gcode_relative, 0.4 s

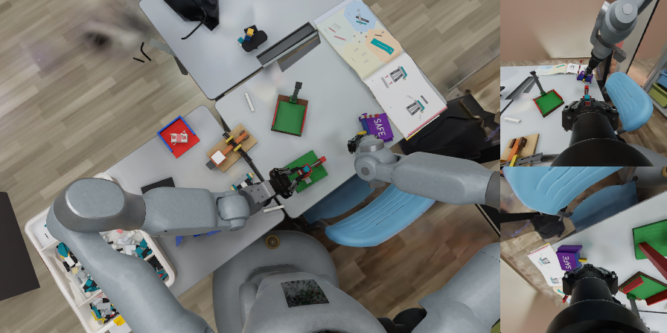R 484 -296 62, 44 -18 -88, -8 97 -24, 2. L 378 -91 134, 35 -76 -54, -90 -43 1, 16. Camera 257 85 1165, 14 -2 -99, -10 -100 0

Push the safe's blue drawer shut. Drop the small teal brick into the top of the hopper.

T1 G91 G1 X8.0 Y44.1 Z4.7 A3.7 B2.3 C-6.1 S15.0
T2 G91 G1 X0.0 Y-0.4 Z-3.3 A0.0 B0.0 C0.0 S0.0
